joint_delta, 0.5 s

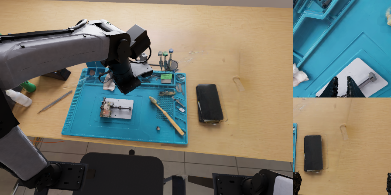R joints -14 77 99 -85 -7 -12, 270 -354 309, 47 1 -88, 0 -100 -2, 94. L joints -37 111 84 -61 -2 13, 299 94 67, 5 0 -100, -77 -64 -3, 13. Camera 31 -9 557, 43 6 -90, 7 -100 -3

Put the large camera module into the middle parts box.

L391482482490512197512
